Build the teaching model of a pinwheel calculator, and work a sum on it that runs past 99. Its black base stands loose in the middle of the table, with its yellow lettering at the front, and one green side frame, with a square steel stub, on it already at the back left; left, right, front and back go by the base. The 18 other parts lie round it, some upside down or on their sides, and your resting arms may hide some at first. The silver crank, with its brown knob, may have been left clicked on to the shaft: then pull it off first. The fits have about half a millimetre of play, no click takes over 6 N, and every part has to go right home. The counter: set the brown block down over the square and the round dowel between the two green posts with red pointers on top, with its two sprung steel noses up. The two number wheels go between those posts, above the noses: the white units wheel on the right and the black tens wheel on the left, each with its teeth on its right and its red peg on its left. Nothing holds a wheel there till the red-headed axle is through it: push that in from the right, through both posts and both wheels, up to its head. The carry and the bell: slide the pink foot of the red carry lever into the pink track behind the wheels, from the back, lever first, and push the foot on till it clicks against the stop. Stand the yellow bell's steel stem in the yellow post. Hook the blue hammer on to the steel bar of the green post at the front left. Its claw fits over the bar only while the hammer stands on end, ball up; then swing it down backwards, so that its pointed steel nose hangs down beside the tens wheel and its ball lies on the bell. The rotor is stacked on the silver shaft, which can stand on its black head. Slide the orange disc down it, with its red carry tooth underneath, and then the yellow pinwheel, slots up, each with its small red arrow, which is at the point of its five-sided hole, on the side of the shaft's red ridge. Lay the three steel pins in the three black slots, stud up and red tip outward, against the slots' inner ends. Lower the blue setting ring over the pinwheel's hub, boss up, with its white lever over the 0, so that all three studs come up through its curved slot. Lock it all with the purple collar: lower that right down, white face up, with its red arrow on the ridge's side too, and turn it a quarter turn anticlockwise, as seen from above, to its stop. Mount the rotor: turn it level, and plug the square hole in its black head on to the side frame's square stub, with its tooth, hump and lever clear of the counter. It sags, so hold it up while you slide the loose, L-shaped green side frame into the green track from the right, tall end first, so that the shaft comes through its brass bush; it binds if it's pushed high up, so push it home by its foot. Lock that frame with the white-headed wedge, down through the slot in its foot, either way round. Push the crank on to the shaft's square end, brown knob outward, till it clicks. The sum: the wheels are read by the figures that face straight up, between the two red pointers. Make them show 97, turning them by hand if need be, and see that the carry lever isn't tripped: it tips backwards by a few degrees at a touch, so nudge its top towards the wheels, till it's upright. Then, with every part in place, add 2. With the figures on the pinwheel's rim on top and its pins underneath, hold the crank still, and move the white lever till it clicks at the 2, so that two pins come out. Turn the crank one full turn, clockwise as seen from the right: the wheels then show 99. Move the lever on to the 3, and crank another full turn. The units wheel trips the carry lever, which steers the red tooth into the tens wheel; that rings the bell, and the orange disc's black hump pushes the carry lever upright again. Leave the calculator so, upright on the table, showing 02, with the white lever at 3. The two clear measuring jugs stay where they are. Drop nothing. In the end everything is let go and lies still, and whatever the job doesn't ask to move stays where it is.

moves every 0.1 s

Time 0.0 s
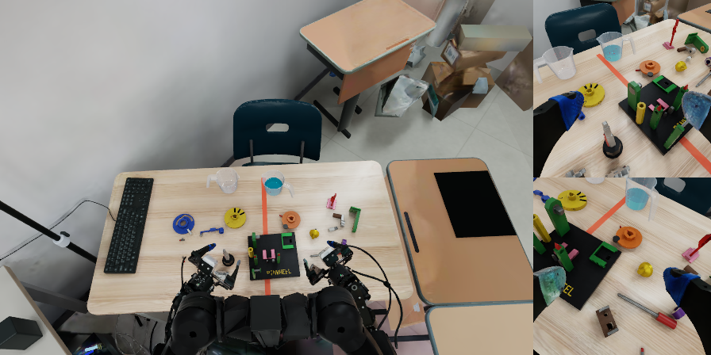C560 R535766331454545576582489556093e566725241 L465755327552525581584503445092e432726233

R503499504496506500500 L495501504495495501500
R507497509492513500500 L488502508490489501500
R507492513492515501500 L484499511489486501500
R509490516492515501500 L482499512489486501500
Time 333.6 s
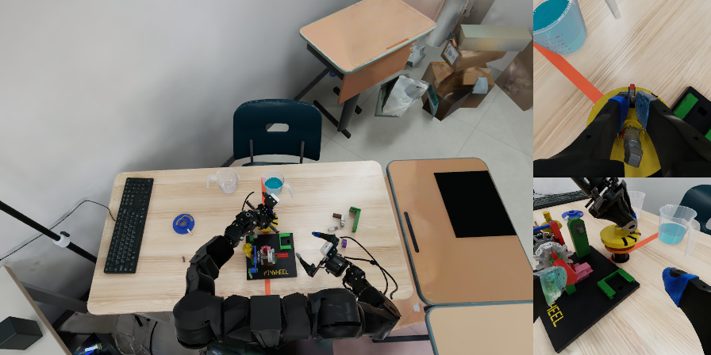C560 R527778342423515562563502577091e573732273 L502790376547575547569501428006e452732308

L498503499
L498503499
L499502498
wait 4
L500499501500500500514
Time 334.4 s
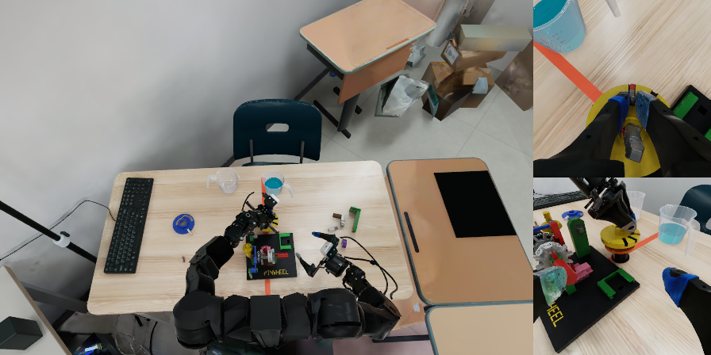C560 R527778342423515562563502577091e573732273 L502791375547575546569501428007e452732308

L500497501501499499514
L501496501501500499510
L502498500
L503498500
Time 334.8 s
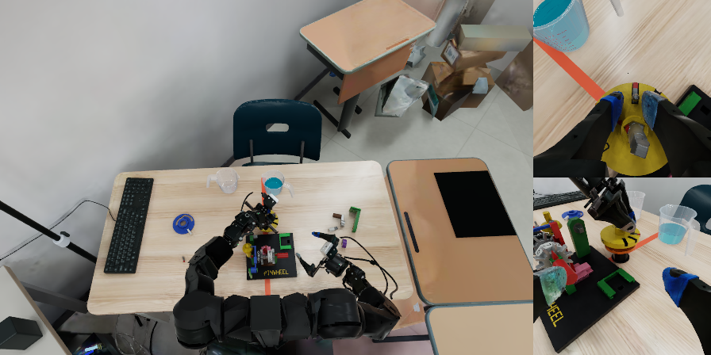C560 R527778342423515562563502577091e573732273 L501791376547575548570502429018e451732307

L502498500
L502498500
L502498500
L502498500
L502499500
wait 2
R503501499502493496460 L498488496
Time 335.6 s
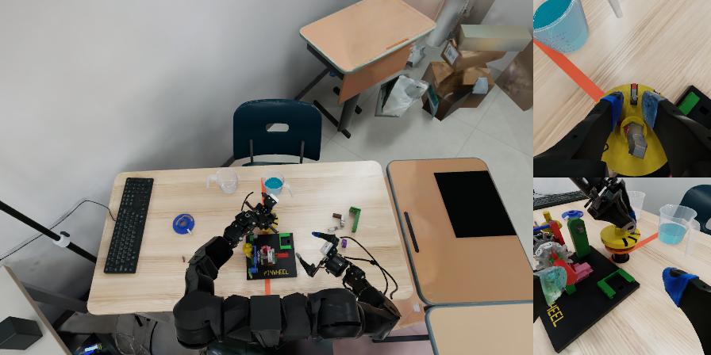C560 R526779341422515561562501579084e573732274 L501790375547575547569502428018e450732307

R506502497504487491460 L495477493
R510503498504485489460 L485469488501497499500
R513504496504484488465 L476469482501495498500
R515505495505481486477 L465473476502494498540
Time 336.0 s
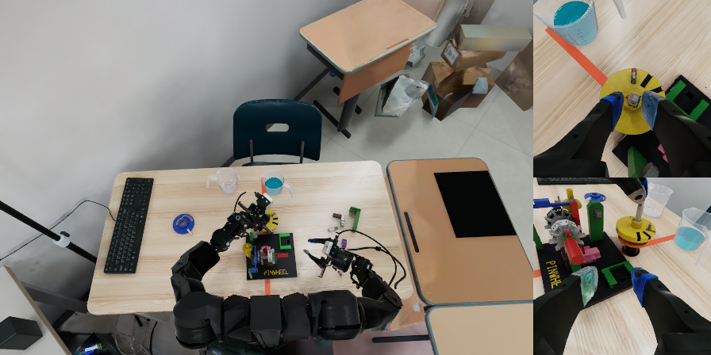C560 R528780339414522546544490589032e574730279 L496780371546574549572501430018e440732303

R518506494506479484491 L459476473502493498540
R522506494506477483500 L455481471502492498540
R525506493506476482500 L455484471502493498540
R527507494506476481500 L454487470501493499529
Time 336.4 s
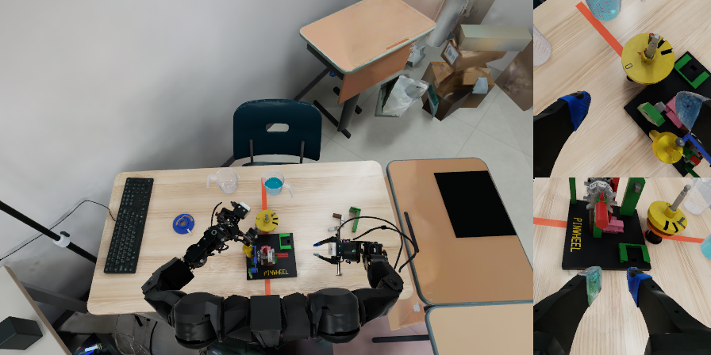C560 R537783335411544513502475597023e575724289 L476771359542572556579501439084e421728288

R528507493507476482500 L452488471502493499513
R527507492507476482500 L452489471502493499500e471474458
R527508491507476482500 L451491471501492499500e474467459
R525509491507475483500 L452492471501492498500
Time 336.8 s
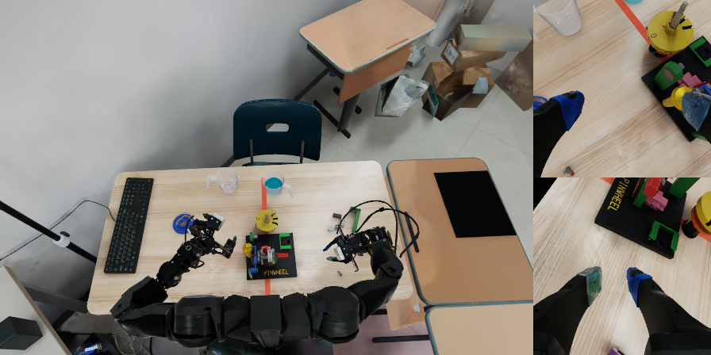C560 R548787331425566488460471587023e575720296 L456766348537568563586500449091e409715273

R526510490506475482500 L450493470501492500500
R524510490506476483500 L450494469501491500500
R521510491507475484500 L450494469501490500500
R520511491506478485500 L469499479499494501500
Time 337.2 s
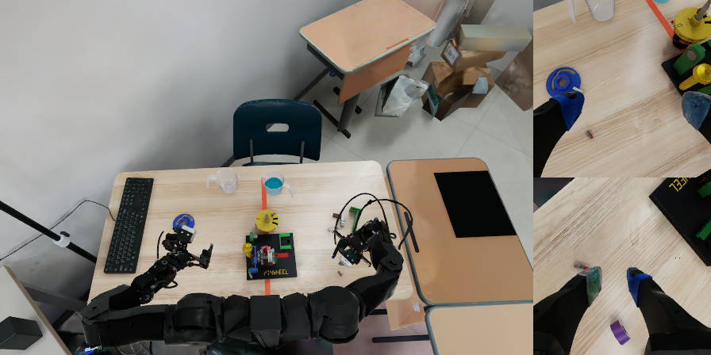C560 R558792326451583472427479565023e576717299 L438762339531565570592500460091e403693267

R515510492505480487500 L489505489497499502500
R512510493504482488500e502502495 L501503497
R510509494504484490500e502503495
R506509494504486492500
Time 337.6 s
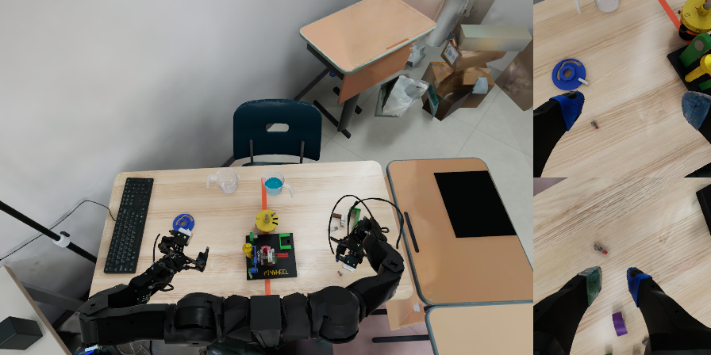C560 R563795325473591469410488543023e576716298 L436763337529566569592500460091e404689267

R509511491503485490500
R507514491503487491500
R504517491502489492500
R502511492500494496500
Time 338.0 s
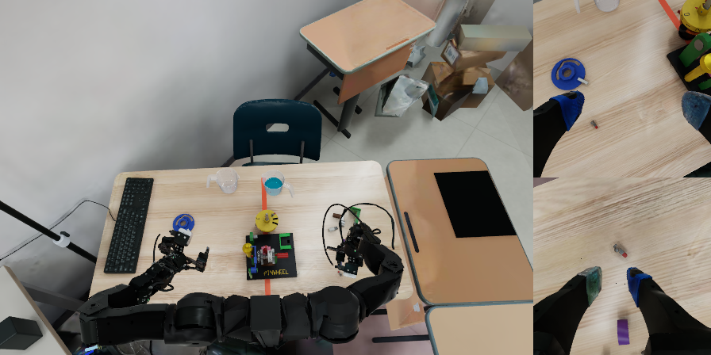C560 R567800322491595469404499527023e577717297 L436763337530566569592500460091e404690267

R499504496
hold
hold
R498506497
R497511495
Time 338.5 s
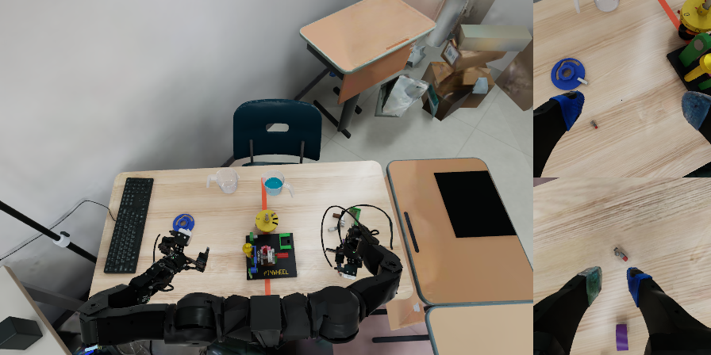C560 R566801322491595469403500526023e576717297 L436763337530566569592500460091e404690267

R497513494
R499511495
R500509496
R500505497
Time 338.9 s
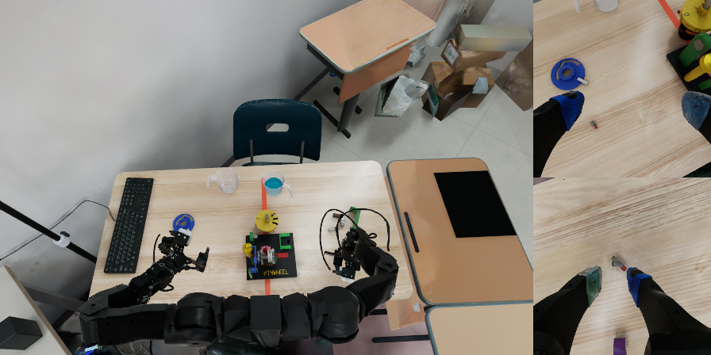C560 R566806320491595469403499526023e575720298 L436763337530566569592500460091e404690267

R500505497
R500507497
R499508496
R499507496
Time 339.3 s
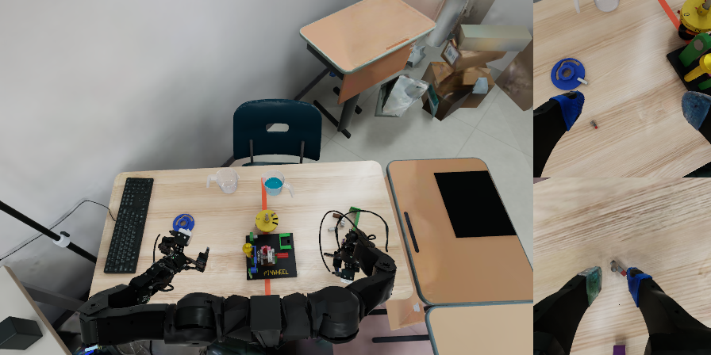C560 R565808320491595469403499526023e574721298 L436763337530566569592500460091e404690267

R500504497
R501502498
R501501499500501499477
R500501499500501499477
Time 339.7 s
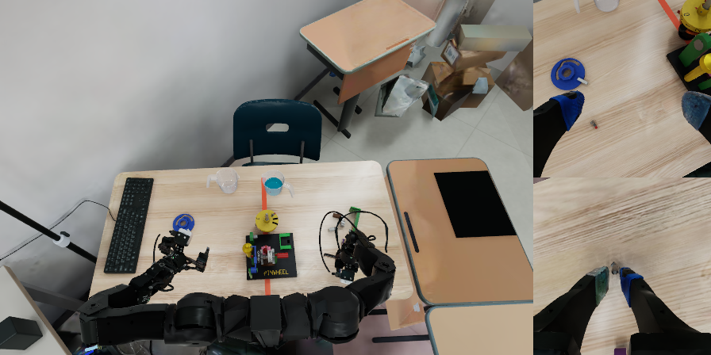C560 R565808319491595469403500526010e574721298 L436763337530566569592500460091e404690267

R500501499500500500490
R499501499499500500495
R500501499499500500495
R499501499500500500495
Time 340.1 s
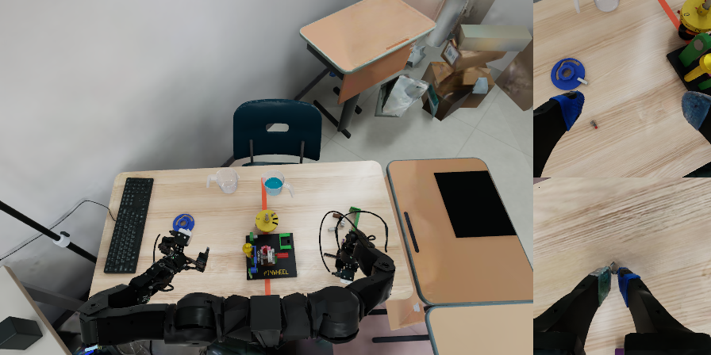C560 R566808319492595469404500527006e574721298 L436763337530566569592500460091e404690267

hold
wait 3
R499489499500501501495
R499477500
R496476506502508505495
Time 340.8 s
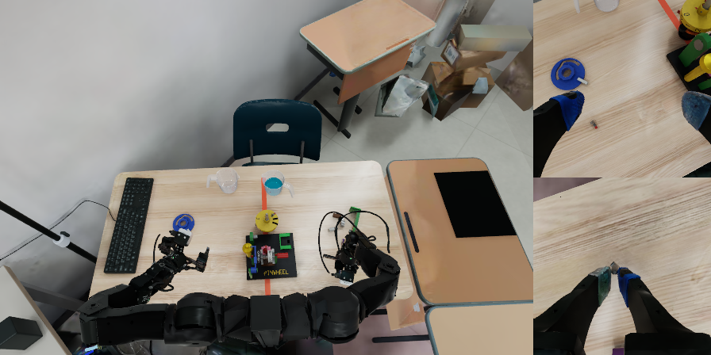C560 R564805318488594468404498529006e576719296 L436763337530566569592500460091e404690267

R492482511504515508495
R487484514505519510495
R487484515506520511495
R483483518507523513495
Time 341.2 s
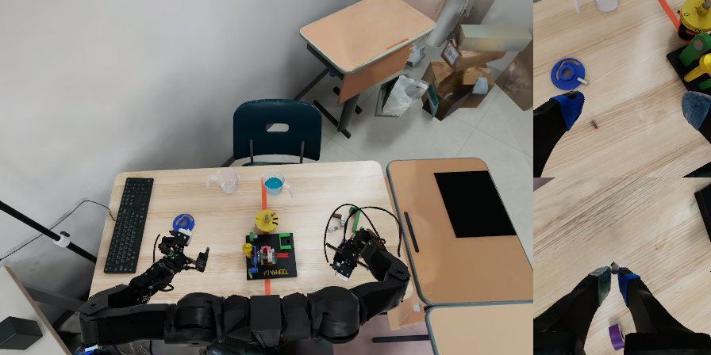C560 R557798323466592482417480552006e580717292 L436763337530566569592500460091e404690267

R478481522507525514495
R471479527507527515495
R467478531507528515495
R463479534506528512495
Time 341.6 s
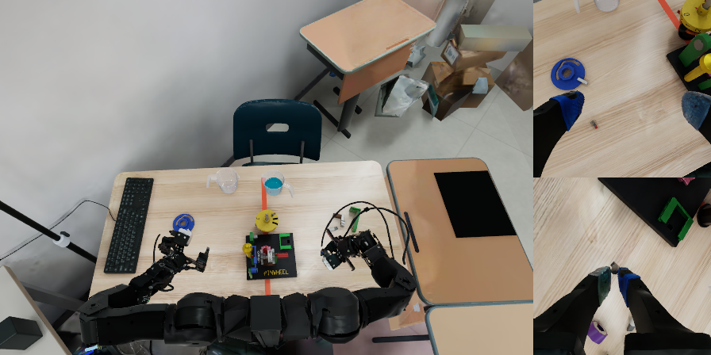C560 R546792333446584505446461574006e581717287 L436763337530566569592500460091e404690267

R460480535504529511495
R456481536501528508495
R454484535498527506495
R454485536494526501495
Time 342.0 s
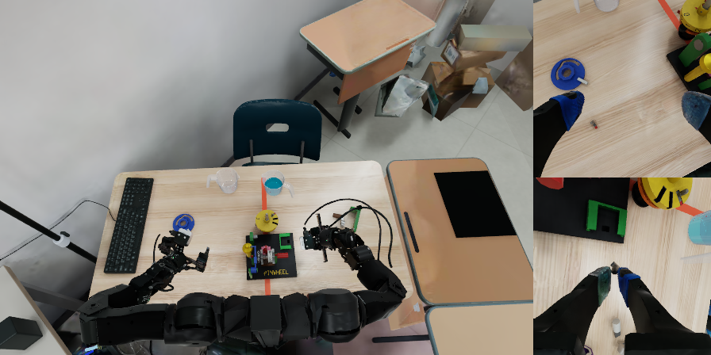C560 R530786348447579531487456589006e577725286 L436763337530566569592500460091e404690267

R455488535490527496495
R460489534488523492495
R463491532486521492495
R475496525486521494495
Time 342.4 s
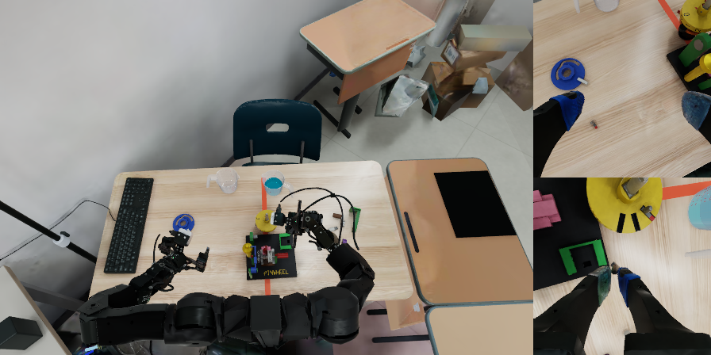C560 R513784360467590529518475595006e560732300 L436763337530566569592500460091e404690267

R482497521488521498495e470492529
R489500517490520500495e480489523
R494502516492518499495
R491503512493517503495
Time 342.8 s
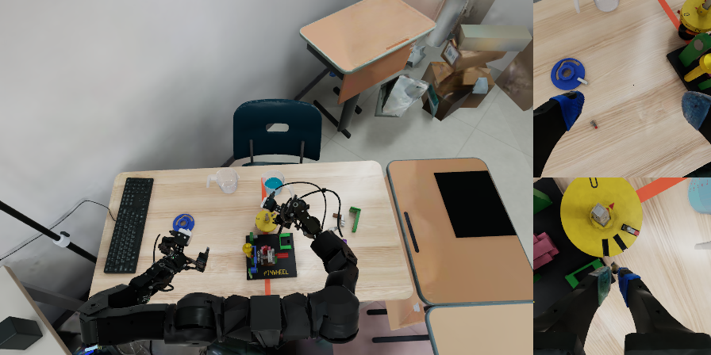C560 R506785366475594522546491588006e548730309 L436763337530566569592500460091e404690267

R490502512493517505495
R497508511495513503495
R498515509497509503495
R501511506499505502495
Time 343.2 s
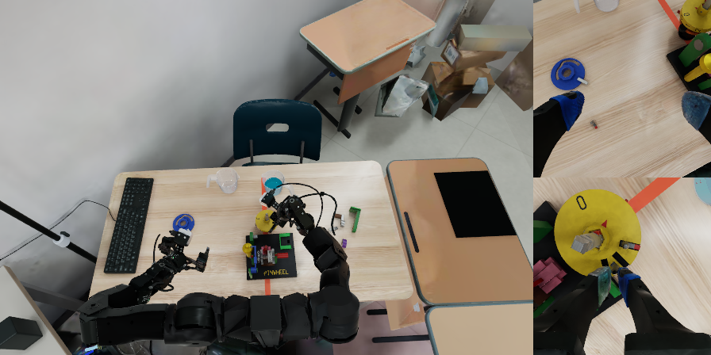C560 R503790368473594519559501581006e542729312 L436763337530566569592500460091e404690267

R503503505
R503499504
R503498504
R503498504
R503498504
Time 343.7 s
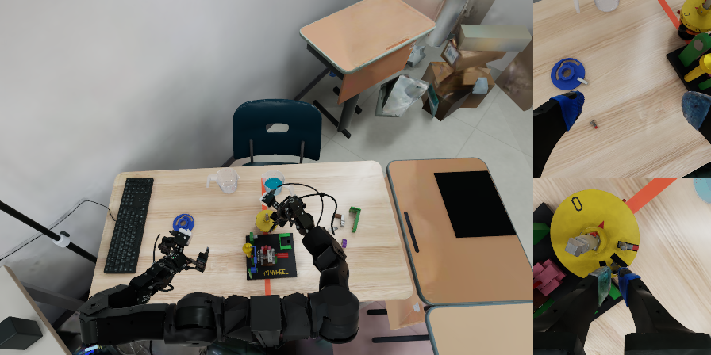C560 R503790369473594519560501580006e541729312 L436763337530566569592500460091e404690267

R502498503
R501499502
R501499502
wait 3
R499499501
R500498502500499500495
R500498502499498500495
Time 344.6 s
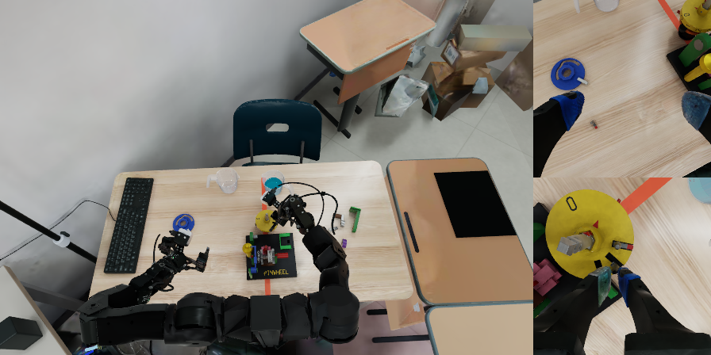C560 R504790370474595520560500580006e541728312 L436763337530566569592500460091e404690267

R500499502
hold
R497500499
R497500499
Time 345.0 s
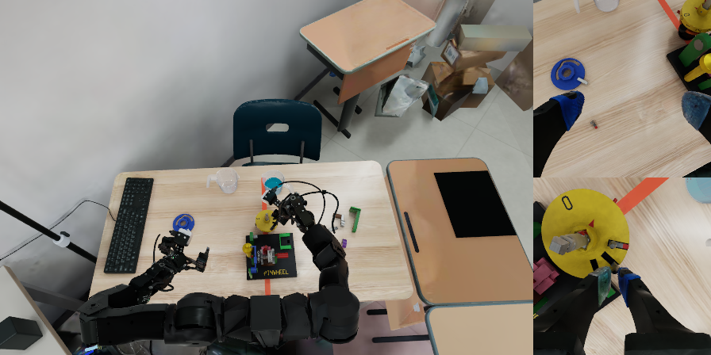C560 R504789371474595519560500580006e541728313 L436763337530566569592500460091e404690267

R497500499
hold
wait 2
R500500499498499499495
R500500498496499497495
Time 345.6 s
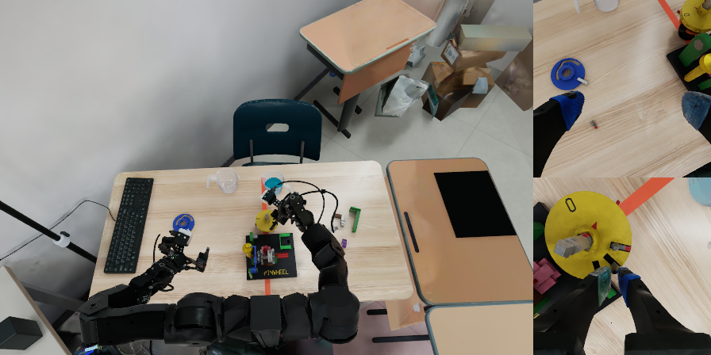C560 R504789371474595518559501581006e540727314 L436763337530566569592500460091e404690267

R500501499495499497494
R499502498494499497495
R501502498496500498495
R501501498
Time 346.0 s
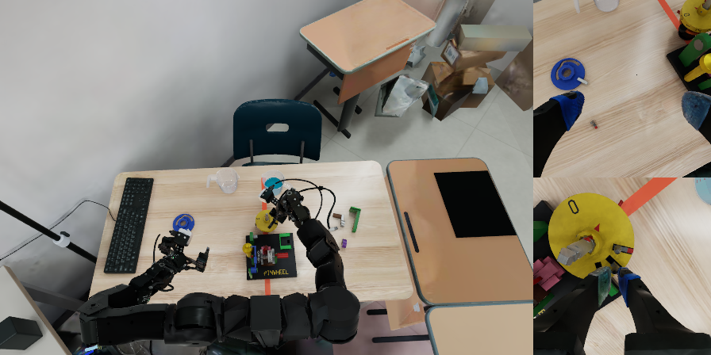C560 R503789371476596513558504581006e536724316 L436763337530566569592500460091e404690267

R502501498
R502501498
R502502498
hold
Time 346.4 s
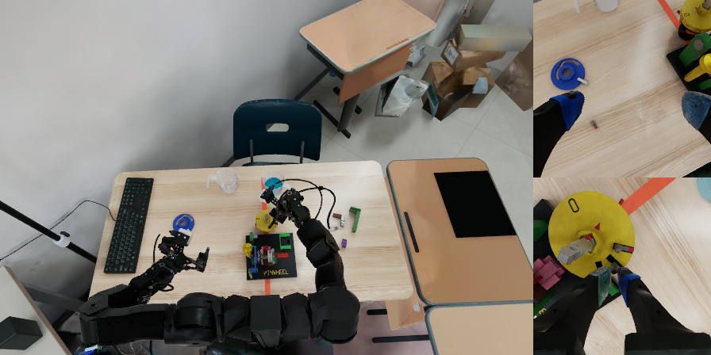C560 R503789370476596512558504581006e536724316 L436763337530566569592500460091e404690267

hold
R501502500
R502504501
R503505500
R501504500
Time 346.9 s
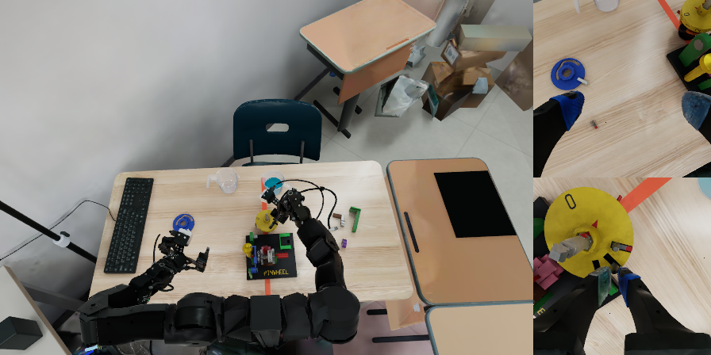C560 R504790370476596512558505581006e536724316 L436763337530566569592500460091e404690267

R500504500
R500504500
R499502499
R498501498
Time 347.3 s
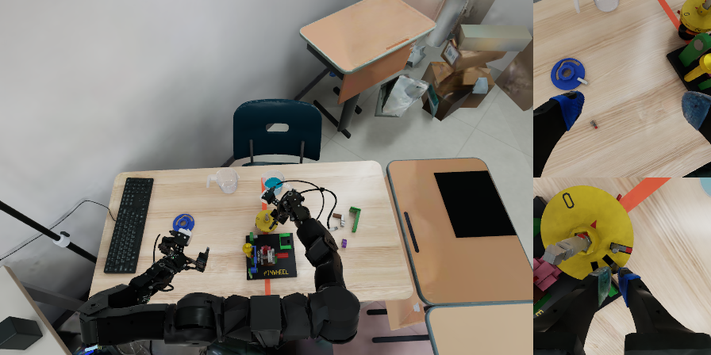C560 R504791370476596512559505581006e535724316 L436763337530566569592500460091e404690267

R497500498
R497500499e504497502
R499501499e505497502
R502501499
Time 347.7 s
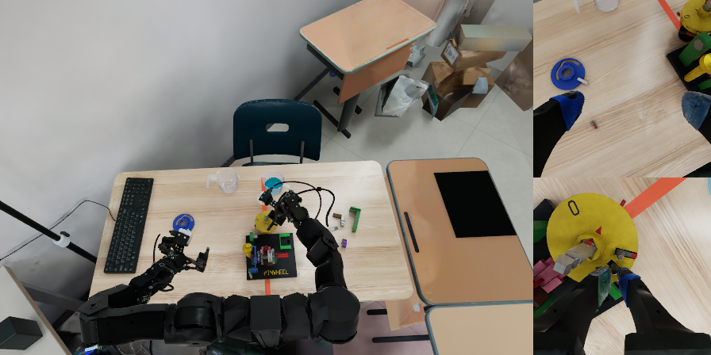C560 R502791369476596511557505582006e536724317 L436763337530566569592500460091e404690267

R502500499
hold
R500501501
R501502501
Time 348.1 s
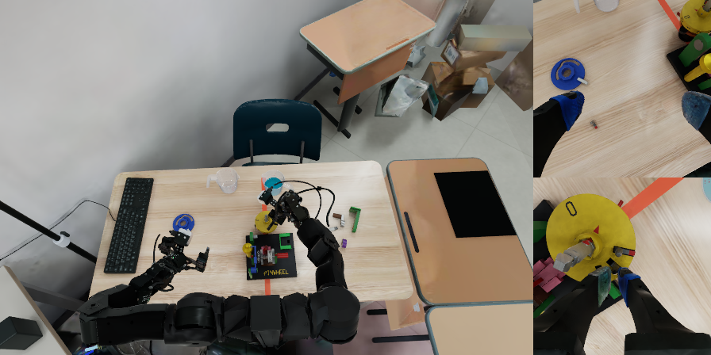C560 R502791369476596512558504582006e536723317 L436763337530566569592500460091e404690267

R502502501
hold
hold
hold
